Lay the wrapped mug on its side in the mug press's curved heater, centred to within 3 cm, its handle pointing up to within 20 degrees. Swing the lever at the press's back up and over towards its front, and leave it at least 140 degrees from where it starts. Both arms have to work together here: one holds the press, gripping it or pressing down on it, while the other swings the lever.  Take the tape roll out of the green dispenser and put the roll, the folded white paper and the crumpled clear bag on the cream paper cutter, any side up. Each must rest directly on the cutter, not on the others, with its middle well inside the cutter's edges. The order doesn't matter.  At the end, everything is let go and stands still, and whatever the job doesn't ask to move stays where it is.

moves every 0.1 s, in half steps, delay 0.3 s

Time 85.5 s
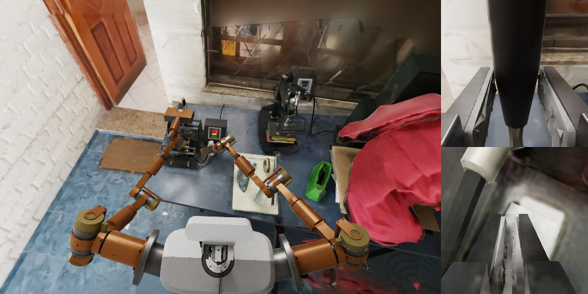C556 R487810455482586547594500535002e561746361 L446753501511520597599500489020e402766358

R502504499 L497506491502500501500
R502504499 L498504491
R502504499 L498506491
R501504498 L500506492
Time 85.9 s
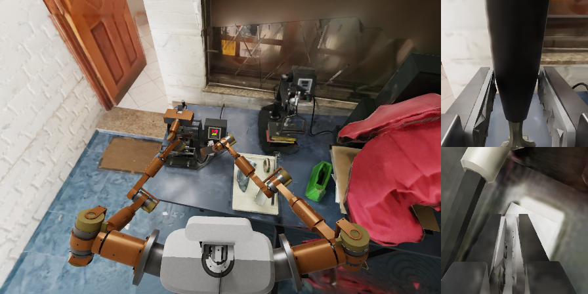C556 R487810455482586547594500535002e561746361 L446754498511519598599500489020e399768357

R501504498 L500506494
R503504497 L500506494e485500500
R503504497 L500506494e483498501
R502504499 L499504496
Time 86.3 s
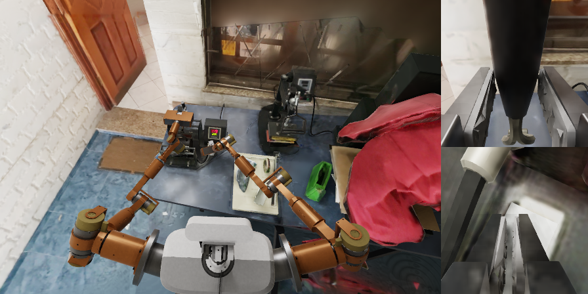C556 R487810455482586547594500535002e561746361 L445754497511518598599500488020e399768356

R502504499 L499504496501500498500
R501504498 L499506496
R502504499 L501506496
R503504497 L502506494
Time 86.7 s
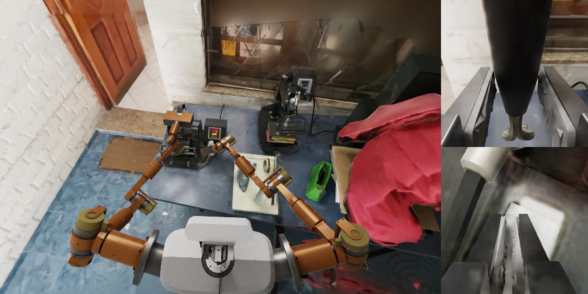C556 R487810455482586548594501535002e561746361 L445754496511518598599500488020e397769355

R503504497 L500506494e487500500
R502504499 L499506496500500500500e485498500
R502504499 L499506496
R501504498 L499508496
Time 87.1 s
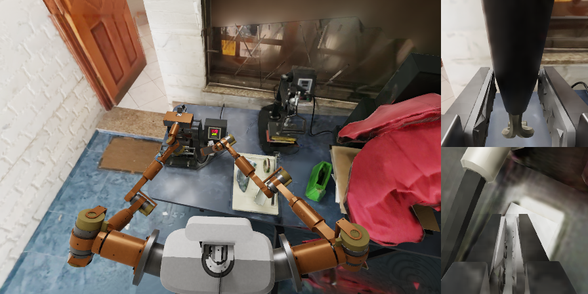C556 R487810455482586548594501535002e561746361 L445754495511518598599500489020e396769355

R501504498 L499506496
R502504499 L501506496
R503504497 L501506498
R501504496 L501504498
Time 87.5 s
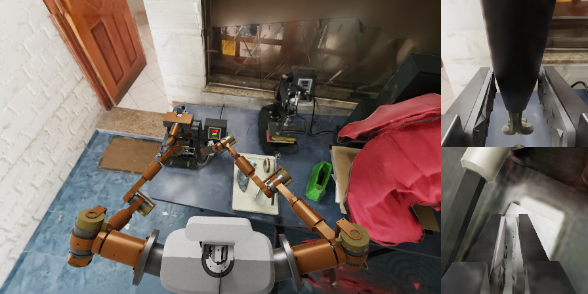C556 R487810455482586547594500535002e561746361 L445755494511517598599500488020e395769354

R502504499 L501504498
R502504499 L500504500
R502504499 L500504500
R502504499 L500506500
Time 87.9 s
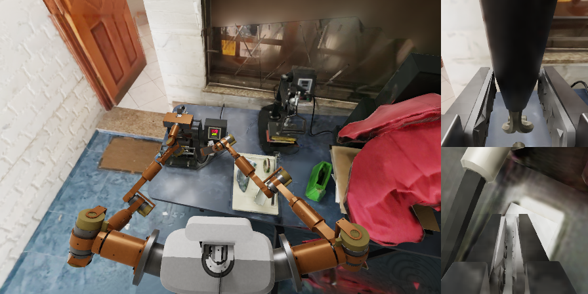C556 R487810455482586547594500535002e561746361 L445755494511517598599500489020e395770354

R501504498 L502504501
R501504498 L500504500
R502504499 L500504500
R502504499 L501504498
R503504497 L500504500
R501504496 L500504500
R501504498 L501504498
R502504499 L502504501
R502504499 L500504500
